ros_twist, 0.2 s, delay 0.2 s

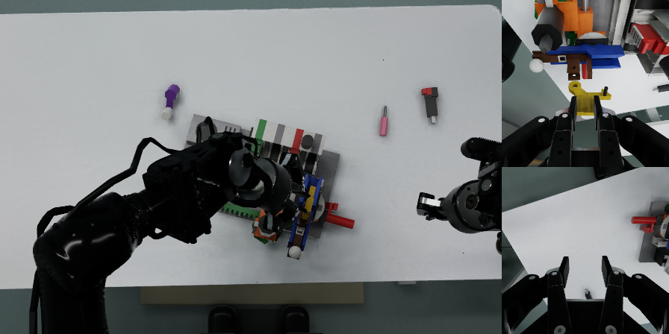R 312 -302 213, 2 1 -100, 27 96 1, 46. L 344 -62 192, -8 -48 -87, 96 -27 6, 23. Camera 186 27 1243, 21 0 -98, -1 -100 0

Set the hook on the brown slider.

right_twist: {linear: {x: 0.000, y: 0.000, z: 0.000}, angular: {x: 0.00, y: 0.00, z: 0.00}}
right_gripper: {position: 0.045}
left_twist: {linear: {x: 0.001, y: 0.001, z: 0.003}, angular: {x: 0.00, y: 0.00, z: 0.00}}
left_gripper: {position: 0.000}
